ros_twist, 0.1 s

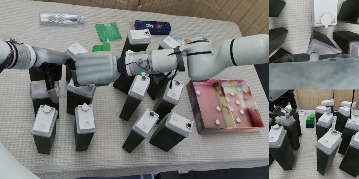R 376 108 215, 0 0 -100, -2 100 0, 16, tips -12 99 115, -29 114 143, -31 81 89, -41 86 70, -56 84 59. L 356 182 221, -55 -43 -72, 82 -47 -34, 94, tips -11 71 140, -2 152 148, 13 80 96, 28 85 79, 41 88 64. Camera -5 199 853, 47 -28 -83, -14 -96 25

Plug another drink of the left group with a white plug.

right_twist: {linear: {x: 0.004, y: 0.000, z: -0.023}, angular: {x: 0.00, y: 0.00, z: 0.00}}
right_gripper: {position: 0.000}
right_thumb: {thumb_x: 0.000, thumb_y: 0.000, thumb_z: 0.000}
right_index: {index_x: 0.000, index_y: 0.000, index_z: 0.000}
right_middle: {middle_x: 0.000, middle_y: 0.000, middle_z: 0.000}
right_ring: {ring_x: 0.000, ring_y: 0.000, ring_z: 0.000}
right_little: {little_x: 0.000, little_y: 0.000, little_z: 0.000}
left_twist: {linear: {x: 0.000, y: 0.000, z: 0.000}, angular: {x: 0.00, y: 0.00, z: 0.00}}
left_gripper: {position: 0.094}
left_thumb: {thumb_x: 0.000, thumb_y: 0.000, thumb_z: 0.000}
left_index: {index_x: 0.000, index_y: 0.000, index_z: 0.000}
left_middle: {middle_x: 0.000, middle_y: 0.000, middle_z: 0.000}
left_ring: {ring_x: 0.000, ring_y: 0.000, ring_z: 0.000}
left_little: {little_x: 0.000, little_y: 0.000, little_z: 0.000}
